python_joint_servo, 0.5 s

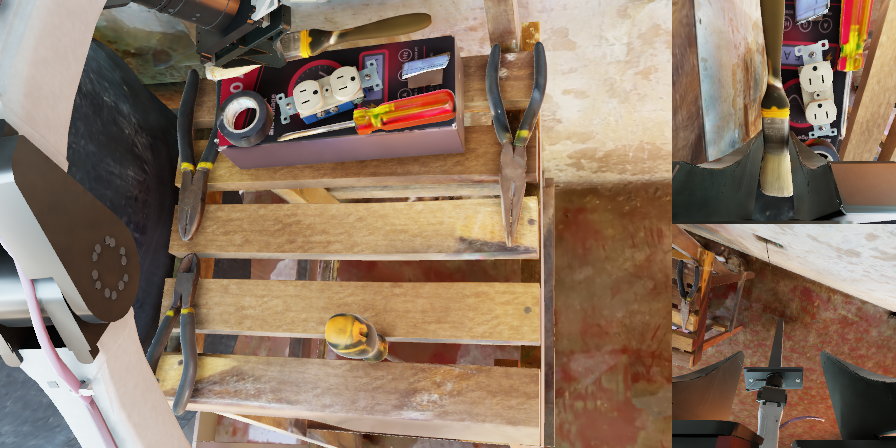R joints -10 86 110 -88 -5 -9, 271 -349 315, 44 0 -90, -1 -100 -1, 87. L joints -16 129 118 -73 29 88, 433 136 113, -4 -50 -86, -97 24 -10, 27. Camera 6 12 685, 37 19 -91, -25 -92 -29
right.servo_j([-0.181, 1.493, 1.912, -1.538, -0.085, -0.151])
right.gripper.move(0.087)
left.servo_j([-0.271, 2.248, 2.065, -1.273, 0.514, 1.543])
left.gripper.move(0.027)

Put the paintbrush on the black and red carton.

left.servo_j([-0.270, 2.254, 2.073, -1.277, 0.523, 1.546])
left.gripper.move(0.000)
